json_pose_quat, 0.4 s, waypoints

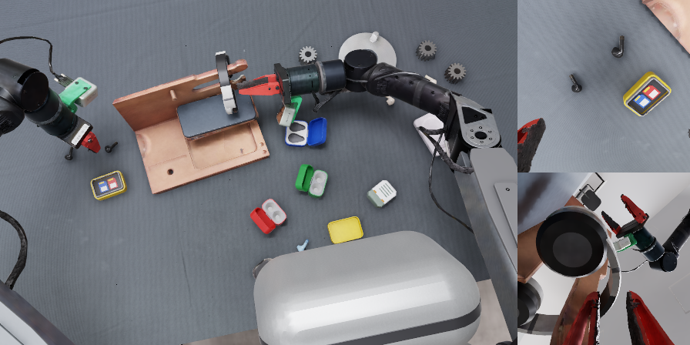R 552 32 163, 4 100 0, -71 3 71, 16. L 528 373 154, 0 0 -100, -68 -73 0, 98. Camera 165 84 1024, 24 -5 -97, -21 -98 0
{"right": {"position": [0.552, 0.032, 0.163], "rotation": [0.282, -0.258, 0.659, 0.647], "gripper": 0.016}, "left": {"position": [0.528, 0.373, 0.154], "rotation": [0.000, -0.930, 0.367, 0.000], "gripper": 0.098}}

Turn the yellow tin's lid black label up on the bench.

{"right": {"position": [0.541, 0.011, 0.196], "rotation": [0.283, -0.260, 0.656, 0.649], "gripper": 0.070}, "left": {"gripper": 0.099}}
